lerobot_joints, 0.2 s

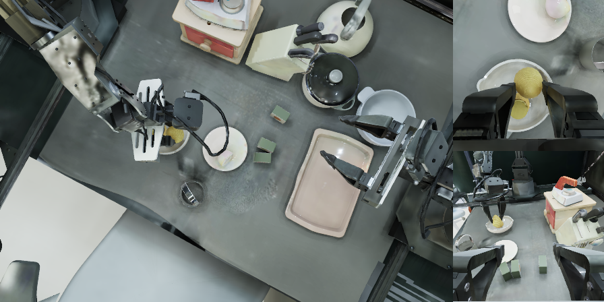R joints 0 -34 68 7 -15 0, 5 -135 194, 3 94 -35, 99 -6 -9, 60. L joints -24 -1 40 16 34 -65, -115 143 65, 1 -35 -94, -88 -44 16, 29. Camera -123 10 725, 4 2 -100, 46 -89 0
{"right_j1.pos": -0.4, "right_j2.pos": -34.3, "right_j3.pos": 68.2, "right_j4.pos": 7.2, "right_j5.pos": -15.0, "right_j6.pos": -0.4, "right_grip.pos": 100, "left_j1.pos": -24.5, "left_j2.pos": -1.4, "left_j3.pos": 40.3, "left_j4.pos": 16.4, "left_j5.pos": 33.7, "left_j6.pos": -65.4, "left_grip.pos": 49}

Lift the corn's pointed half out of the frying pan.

{"right_j1.pos": 0.3, "right_j2.pos": -33.6, "right_j3.pos": 67.6, "right_j4.pos": 8.6, "right_j5.pos": -15.3, "right_j6.pos": -1.9, "right_grip.pos": 100, "left_j1.pos": -21.8, "left_j2.pos": -6.5, "left_j3.pos": 39.1, "left_j4.pos": 14.1, "left_j5.pos": 35.1, "left_j6.pos": -69.0, "left_grip.pos": 25}
